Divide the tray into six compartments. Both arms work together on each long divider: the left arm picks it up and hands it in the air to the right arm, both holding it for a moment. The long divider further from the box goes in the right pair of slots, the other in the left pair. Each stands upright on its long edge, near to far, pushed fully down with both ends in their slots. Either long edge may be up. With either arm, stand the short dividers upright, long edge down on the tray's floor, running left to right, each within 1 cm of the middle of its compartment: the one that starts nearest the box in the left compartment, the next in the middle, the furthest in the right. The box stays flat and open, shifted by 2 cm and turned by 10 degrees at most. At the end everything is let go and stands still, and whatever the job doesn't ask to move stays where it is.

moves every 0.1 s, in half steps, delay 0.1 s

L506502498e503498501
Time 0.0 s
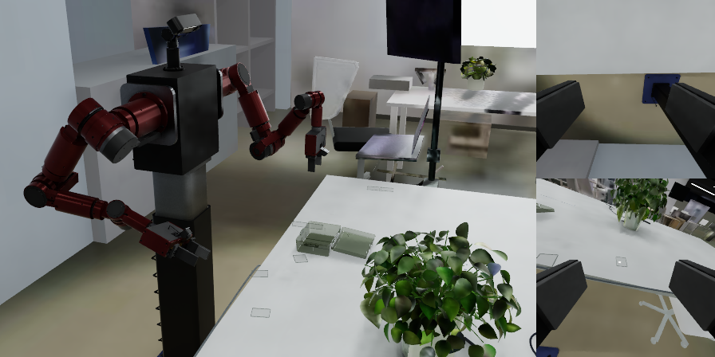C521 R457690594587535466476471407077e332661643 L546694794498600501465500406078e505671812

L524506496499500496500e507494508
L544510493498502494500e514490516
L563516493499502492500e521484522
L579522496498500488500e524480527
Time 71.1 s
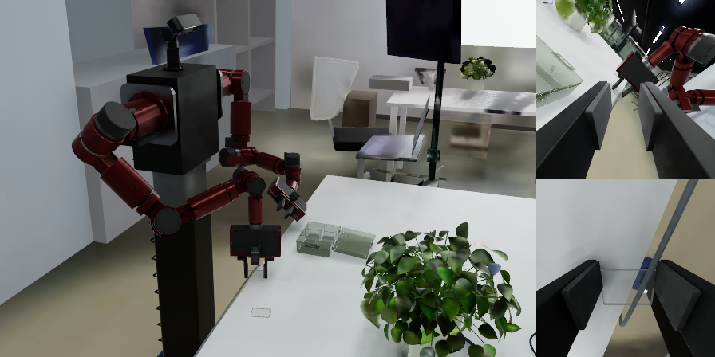C521 R492722627500600495400500500047e430673617 L513695686486501401429431510025e478685804

R508476510501490496500 L500498500501502502500
R513468519499480490500
R521462537494464483500
R529458551493452479500
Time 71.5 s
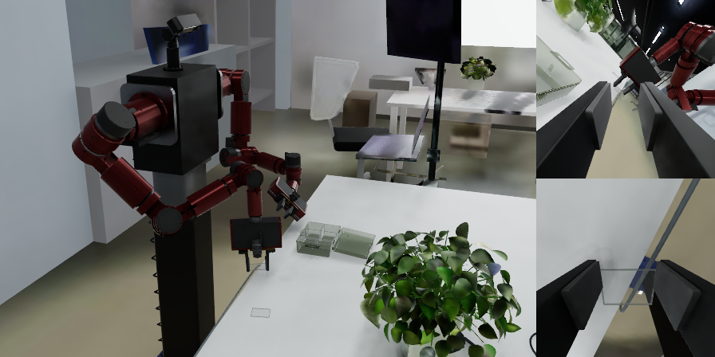C521 R495716631509599494402507484047e431673617 L513695686485501401429430510025e478685804

R534456566487442475500
R539456573481436471500
R539456575479436469500
R539454573475438471500
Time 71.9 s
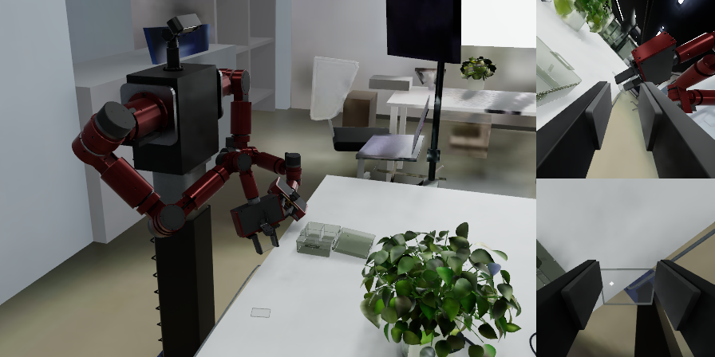C521 R504706647534594491424522439047e432672619 L513695686485501401429430510025e478685804

R538454571470442470500e509494518
R540454571467444467500e509496518
R534458573465448468500
R534458566462452469500
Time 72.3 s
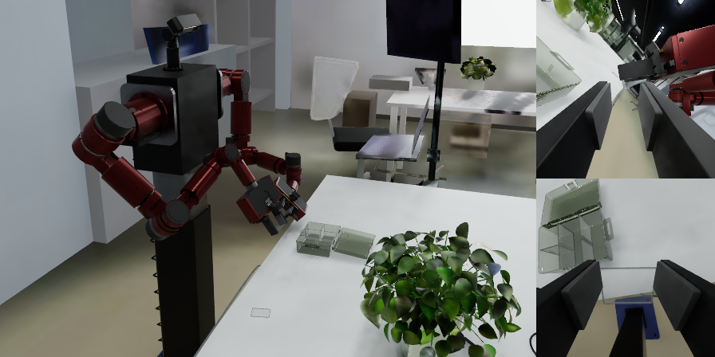C521 R512696662560579489462516409047e435670621 L513695686485501401429430510025e478685804

R529466553468464475500
R523472543474474480500
R514482527483484487500
R507492513492492494500
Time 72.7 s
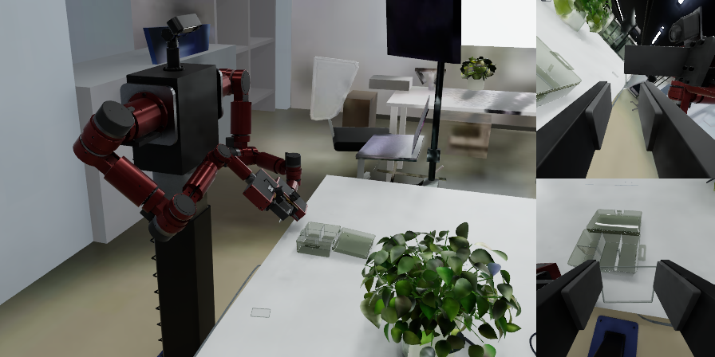C521 R518689672574567489484501401047e439667622 L513695686485501401429430510025e478685804

R502496506
hold
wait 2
L501500496
L500500489
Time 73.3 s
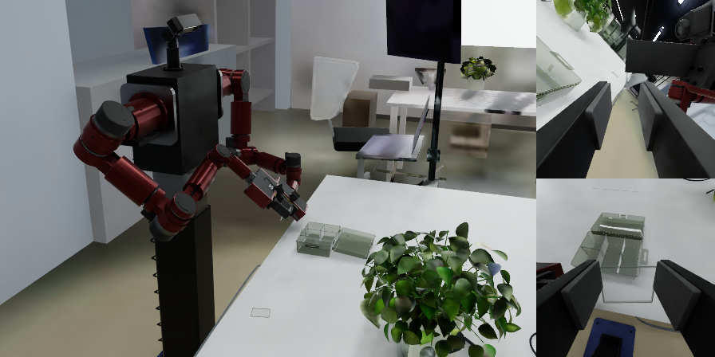C521 R518689672574566489486500401047e439666623 L513695686485501401429430510025e478685804

L496498478499500498500
L495498468
L494496466497500497500
L494494466
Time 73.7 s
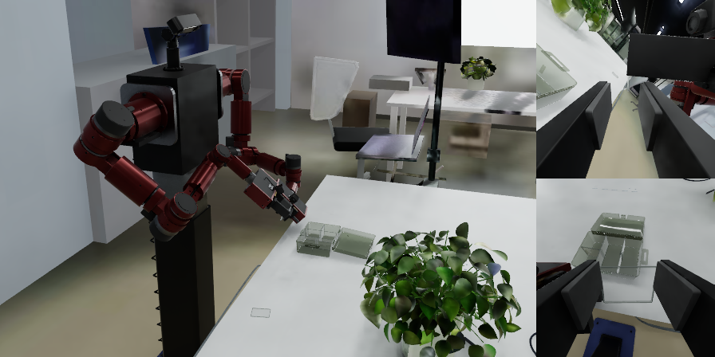C521 R518689672574566489486500401047e439666623 L512695680485500401428431511025e479683800

L497496473
L498496484
L499498492499500498475
L499500498499500498475
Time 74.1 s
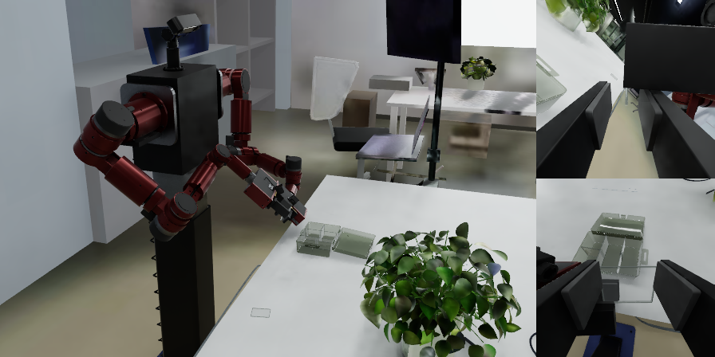C521 R518689672574566489486500401047e439666623 L512695676485500401428431511017e479682796

L500500500500500500492
hold
hold
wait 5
R500500500500500500514 L500500500500500500506
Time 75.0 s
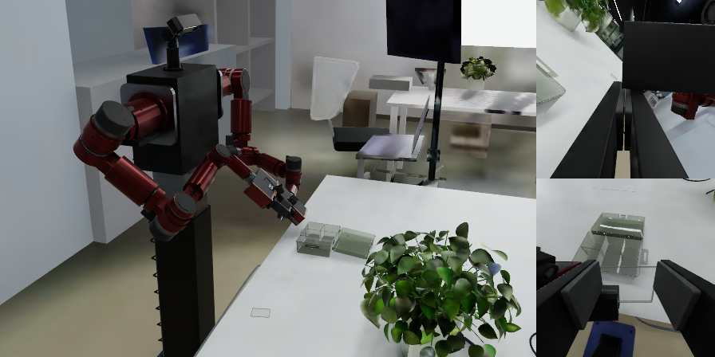C521 R518689672574566489486500401048e439666623 L512695676485500401428432511001e479682796

R500500500500500500510
hold
hold
hold
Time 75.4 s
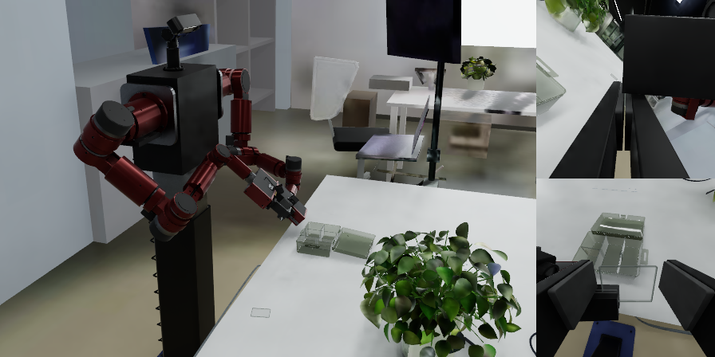C521 R518689672574566489486500401058e439666623 L512695676485500401428432511001e479682795

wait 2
L502502499498500488500
L504504499496500478500
L508508497494500458500
L510512499491500438500
L510510499490500436500
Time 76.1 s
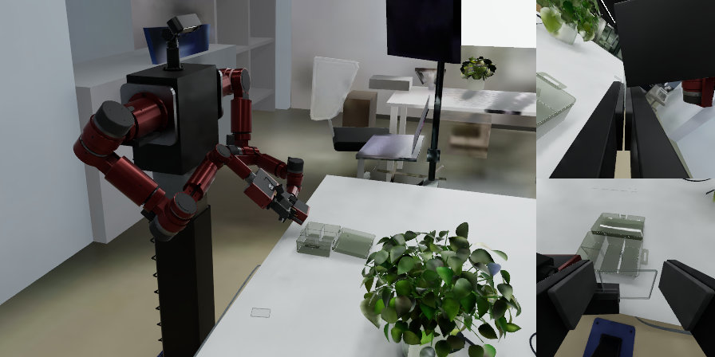C521 R518689672574566489486500401058e439666623 L513697676485500401409460514001e480681794

L510512499490500436500
L509508497493500451500
L506504498496500472500
L502502499497500486500
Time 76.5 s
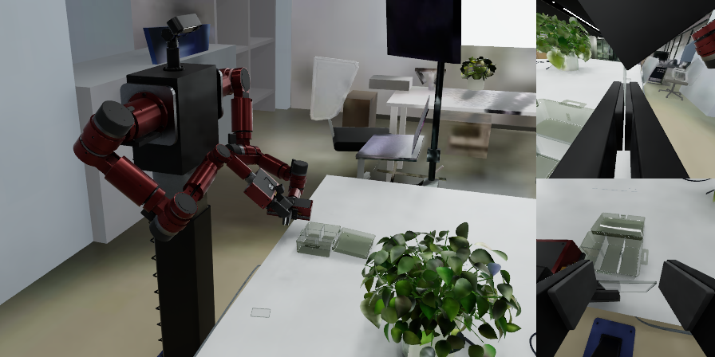C521 R518689672574566489486500401058e439666623 L515700676485501401401497515001e481680792

hold
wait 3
L499498498
L497498499
hold
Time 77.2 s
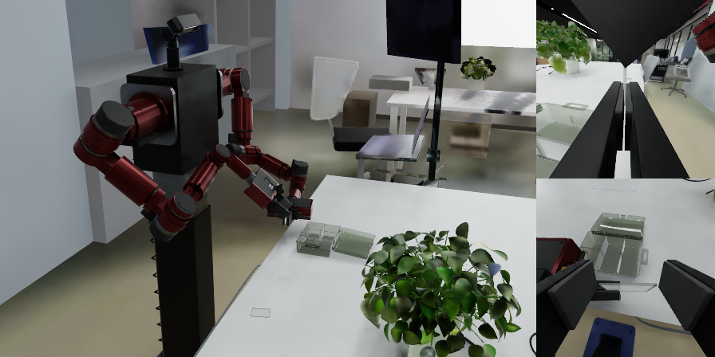C521 R518689672574566489486500401058e439666623 L515699675485500401401499515001e481679791

R500500500500500500495
R500500500500500500495
R500500500500500500491
R500500500500500500491
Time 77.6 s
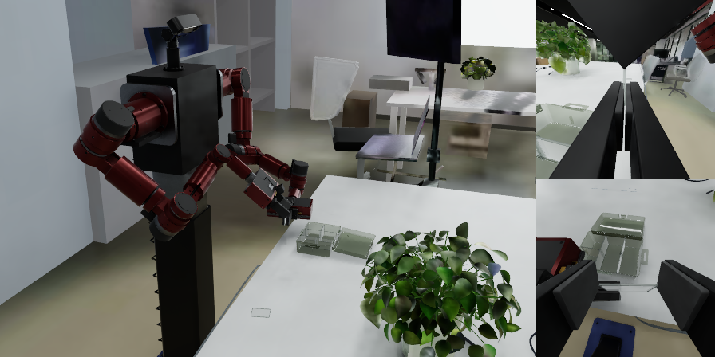C521 R518689672574566489486500401049e439666623 L515699675485500401401499515001e481679791

R500500500500500500491
R500500500500500500491
R500500500500500500495
R500500500500500500495
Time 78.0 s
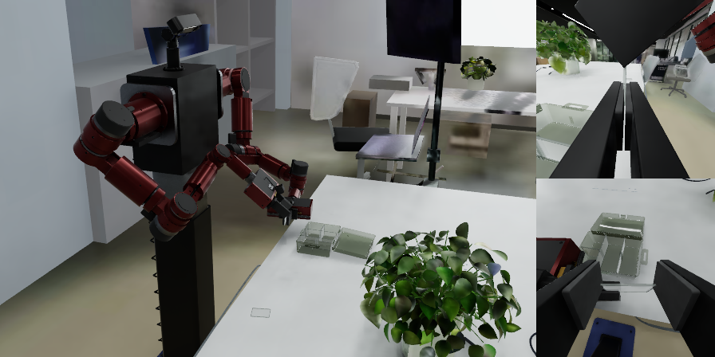C521 R518689672574566489486500401047e439666623 L515699675485500401401499515001e481679791

R500500500500500500495 L500500500500500500515
R500500500500500500506 L500500500500500500515
L500500500500500500505
hold
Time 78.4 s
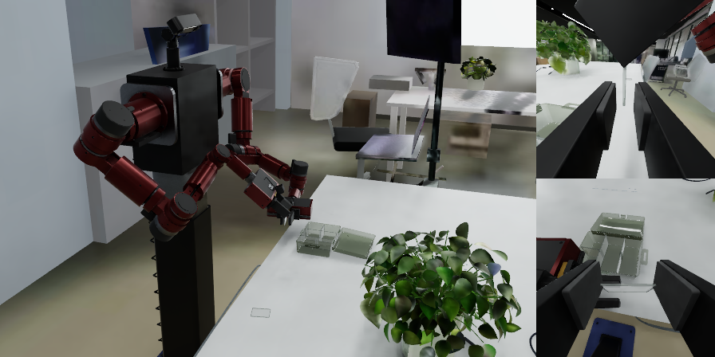C521 R518689672574566489486500401047e439666623 L515699675485500401401499515016e481680792

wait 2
L503500514
L504500528
R504502501 L509502556
R507502502500502500500 L513502580
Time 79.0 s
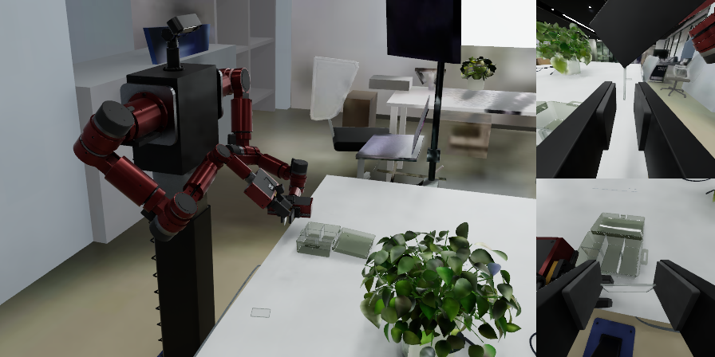C521 R518689672574566489486500401047e440666623 L516699680485500401401499515016e480681795

R525508504496506501500 L516504600
R544512510494510502500 L517506615
R569516514496514501500 L517508602
R586520521497516499500 L515508586
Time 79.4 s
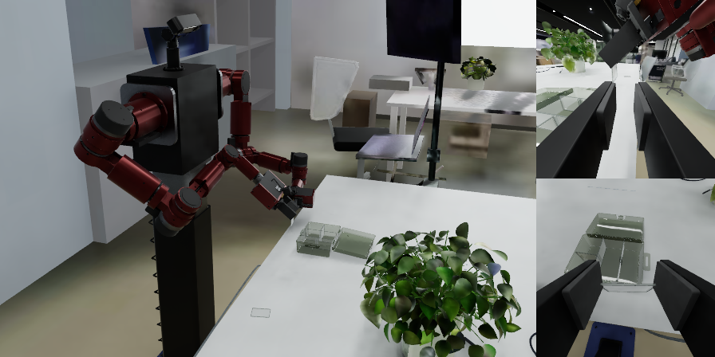C521 R528692674572567482478497402047e443662631 L519699704485500401401499515016e476686810

R581522520499514496500 L510504558
R575524520502512495500 L506504534
R555522512503508497500 L503502516
R535520509503504497500 L501502504e506500511
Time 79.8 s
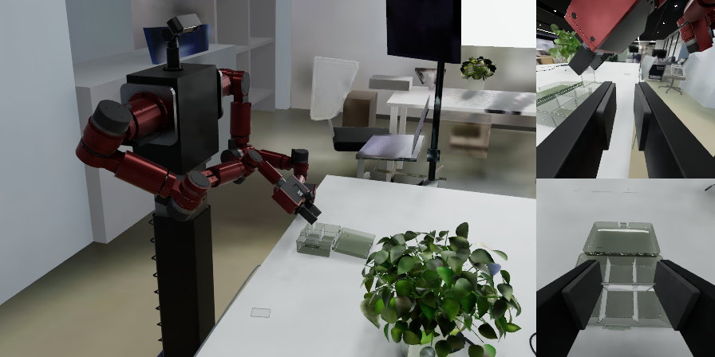C521 R544698678572565476470499405047e447656643 L520699712485500401401499515016e475687816

R516518503e493500524
R502512499
R498508501
hold
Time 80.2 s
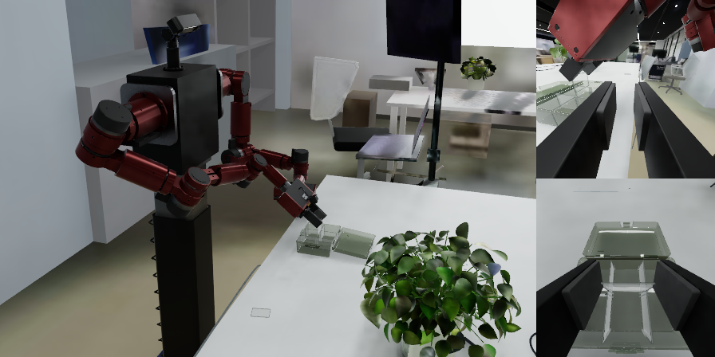C521 R546701678573565476469500405047e447655647 L520699712485500401401498515016e475686817

hold
hold
R500500500500500500509
R498502501
R499504503499498498500
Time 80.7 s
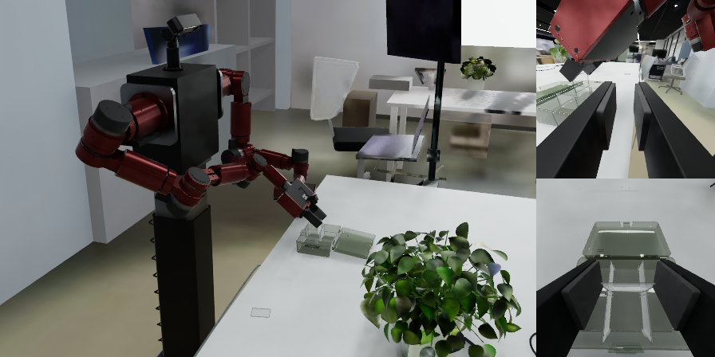C521 R545701678573565476469500405047e447655647 L520699712485500401401499515016e475686817

R499506503
R498510501502498499500
R500510500
R499510496
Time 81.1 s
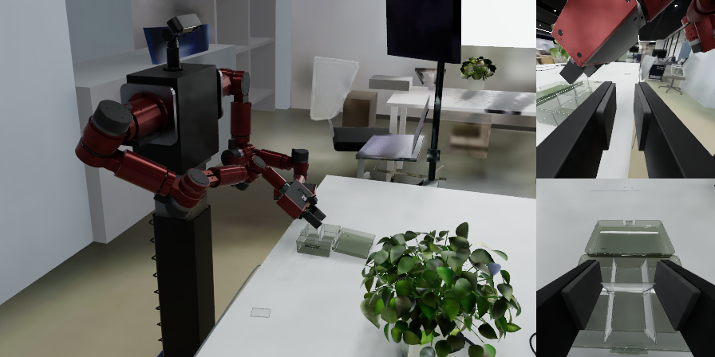C521 R545702679574564478471501404047e446656646 L520699712485500401401499515016e475686817

R499508498
R499506498
R498504501
R498504501
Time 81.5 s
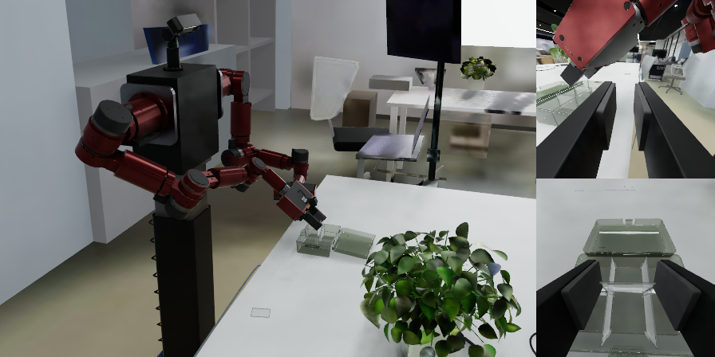C521 R545703679574564478471501404048e446656646 L520699712485500401401499515016e475686817

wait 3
R500498500
R500496500
R500492500
R499488498
R500488500
R500490500
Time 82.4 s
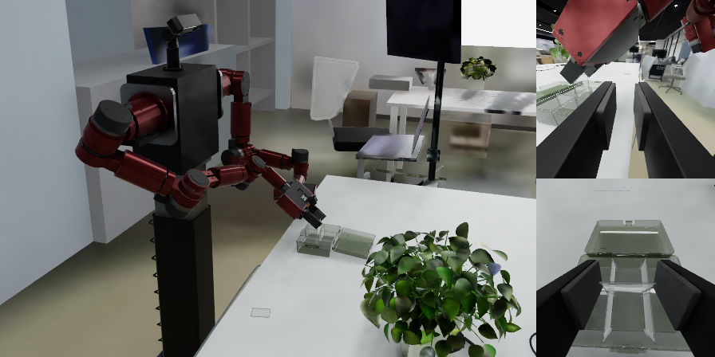C521 R545701679574564478471501404048e446656646 L520699712485500401401499515016e475686817

R500494500
hold
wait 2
R499500498498500501500
R499502498494500500500
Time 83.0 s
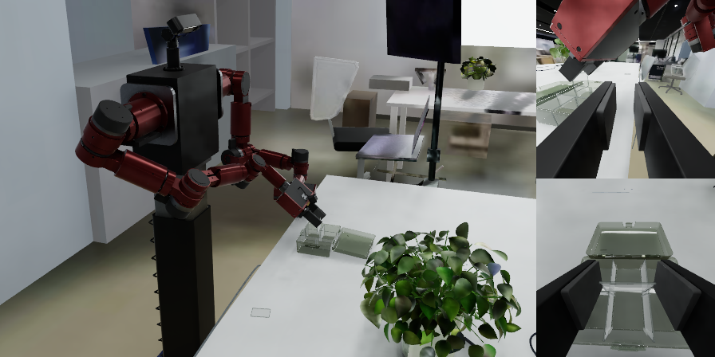C521 R545700679574564478471500404048e446656646 L520699712485500401401499515016e475686817

R500504500494500500500
R499506503494500502500
R498510501494500502500
R498510501494500502500
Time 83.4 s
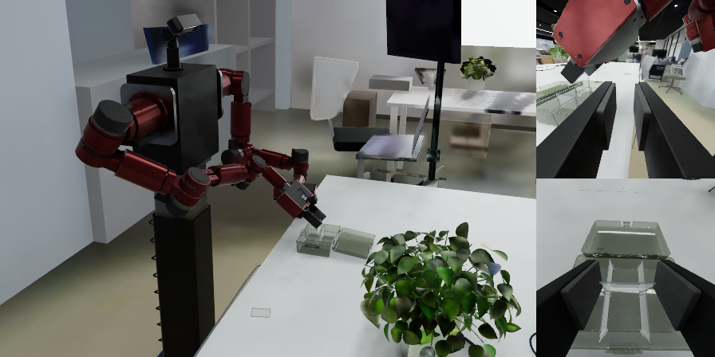C521 R545702678573563475470496405048e446655648 L520699712485500401401499515016e475686817

R500510500
R501508502
R498506501
hold
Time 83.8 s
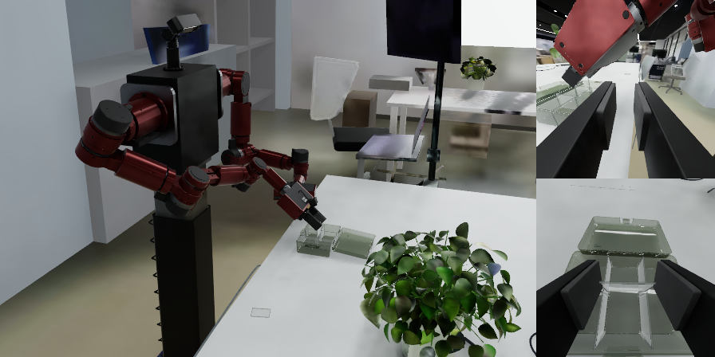C521 R545703678573563474470494405048e446655649 L520699712485500401401499515016e475686817

hold
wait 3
R500504500
R500506500
R500510500
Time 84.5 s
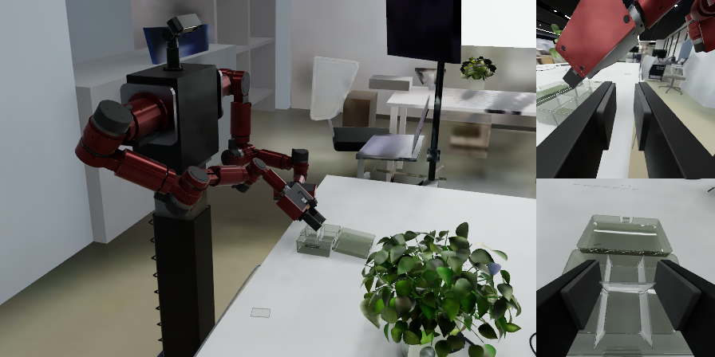C521 R545704678573564474470494405048e445655650 L520699712485500401401499515016e475686817

R501512502
R501514502
R500516500
R498514501
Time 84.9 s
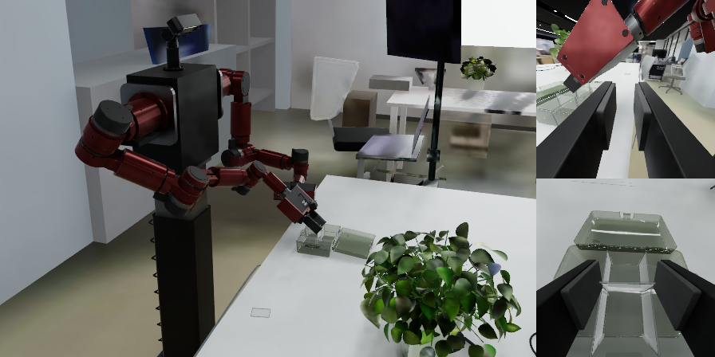C521 R545707678573563474470494405048e445655651 L520699712485500401401499515016e475686817

R498512501
R500506500500500500514
R500502500500500500508e506496492
Re506496492
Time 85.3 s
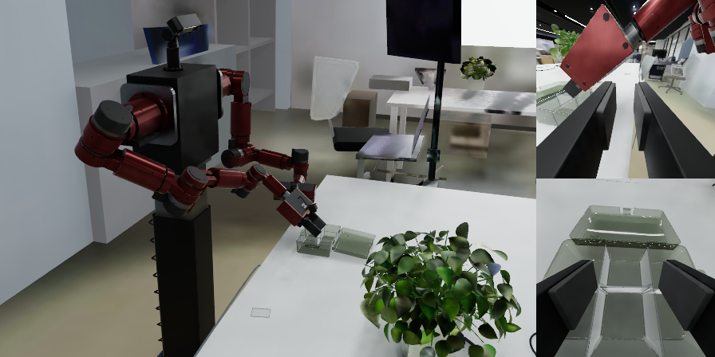C521 R545709679572564474470495405057e444656651 L520699712485500401401499515016e475686817

R503496497
hold
hold
hold
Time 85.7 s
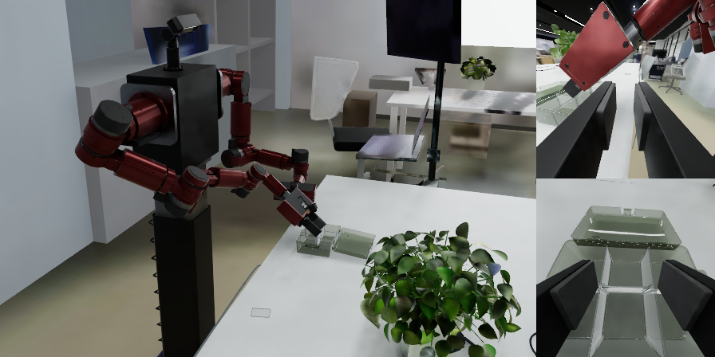C521 R545709679573563474470494405056e445655651 L520699712485500401401499515016e475686817

R498494501
R496486501
R490480491504502501509
R483474481508504504509
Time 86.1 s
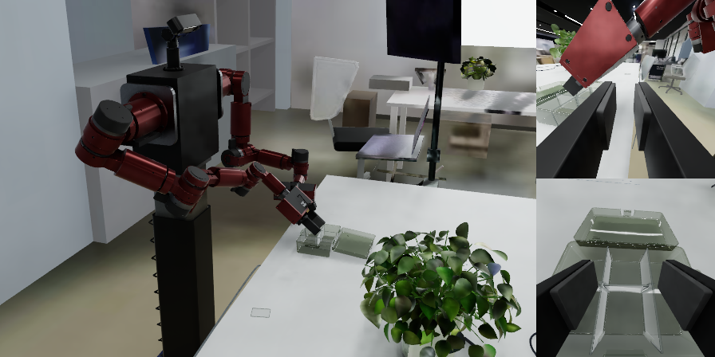C521 R544706678572564474470495405062e446656647 L520699712485500401401499515016e475686817

R475480452515512507500
R469486430522520509500
R462500405527528512500
R456508393532532514500
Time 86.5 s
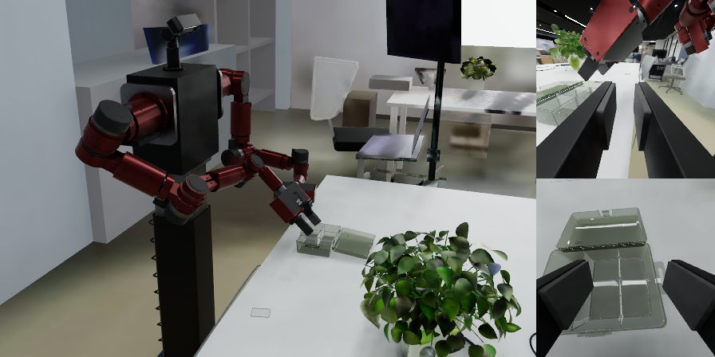C521 R537703664564573475457507410065e445660634 L520699712485500401401499515016e475686817

R455512384531534515500
R454512382531536515500e464534441
R452512383529536515500e464532451
R451514386528538518500
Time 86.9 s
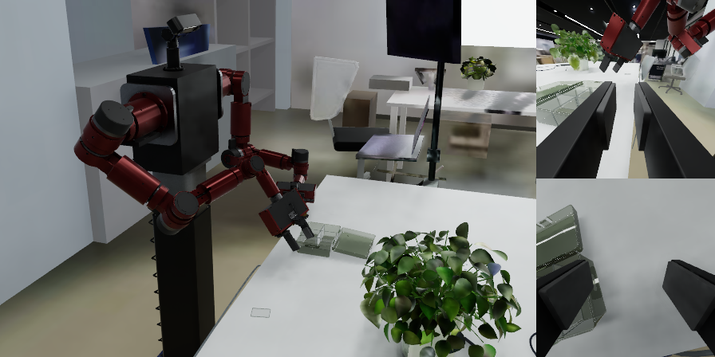C521 R528705642550584478436519426065e440665620 L520699712485500401401499515016e475686817

R453512385527540516500
R453510385525540517500
R451510386521540518500
R451508386519542517500e487500464
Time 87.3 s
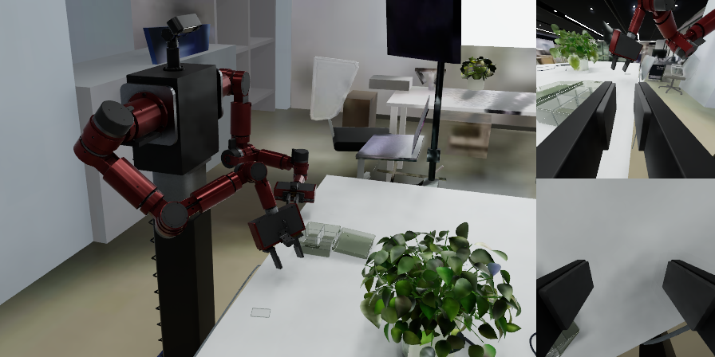C521 R515708615529594484412520456065e435667609 L520699712485500401401499515016e475686817

R451508386519542517500e491498467
R451510390519542519500
R451508392515540518500
R454506393512540517500
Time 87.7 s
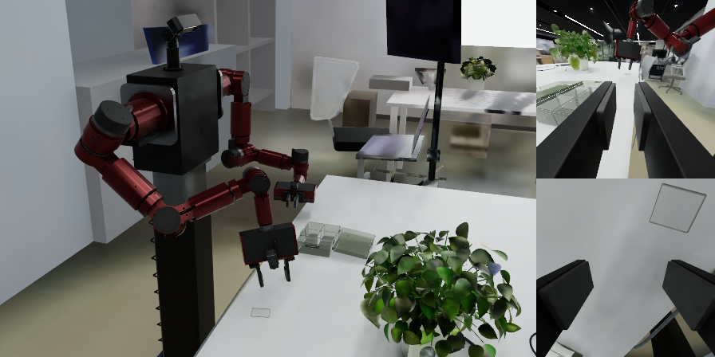C521 R504711591511599490401510488065e434665601 L520699712485500401401499515016e475686817

R463504413510532516500
R473502435507524513500
R485500463503514508500
R494498483501506502500
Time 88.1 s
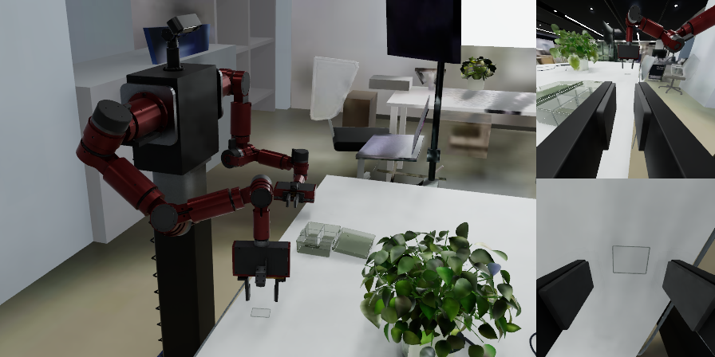C521 R497712576500600495400500508065e435661595 L520699712485500401401499515016e475686817

R498498494
hold
hold
hold
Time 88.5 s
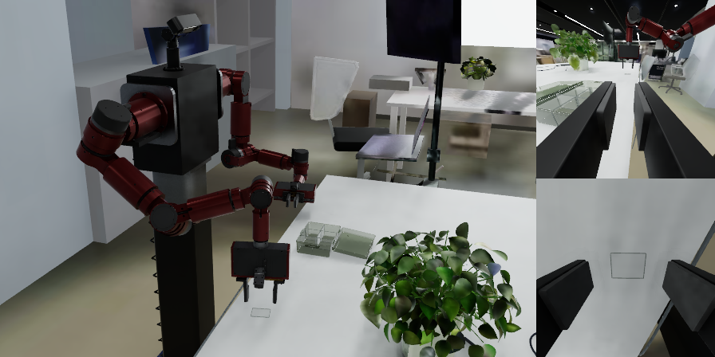C521 R497712576500600495400500509065e434661594 L520699712485500401401499515016e475686817

R499506498500500500495
R499514498500502500495
R499526496500502500495
R498534494
R496536495
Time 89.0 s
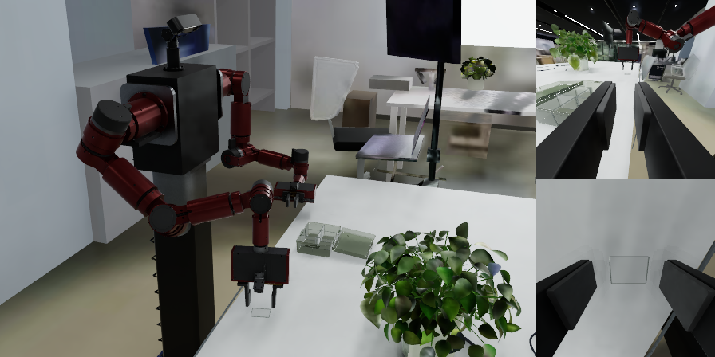C521 R497717575500600495400501510058e434662594 L520699712485500401401499515016e475686817

R496538495
R497528497501502502500
R497516499
R500506500
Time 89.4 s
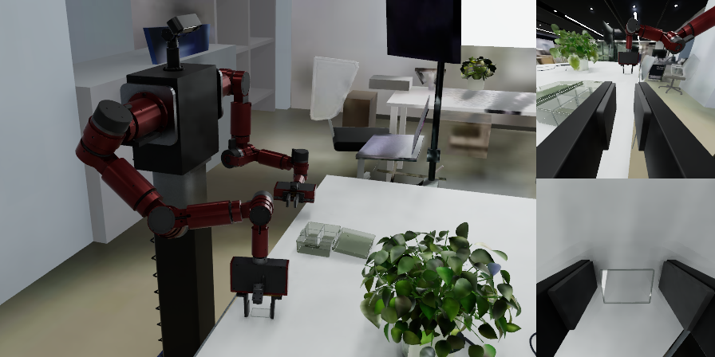C521 R496722574499600495401500511058e433663595 L520699712485500401401499515016e475686817

hold
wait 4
R501500502500500500495
R501500502500500500495
R500500500500500500495
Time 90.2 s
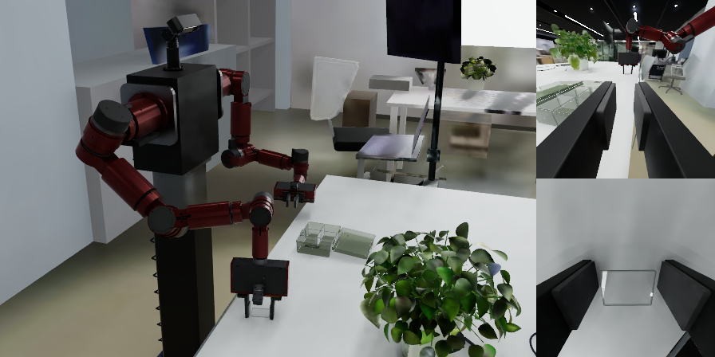C521 R496723574499600495401500511054e433663595 L520699712485500401401499515016e475686817

R500500500500500500495
R500500500500500500495
R500500500500500500495
R500500500500500500495
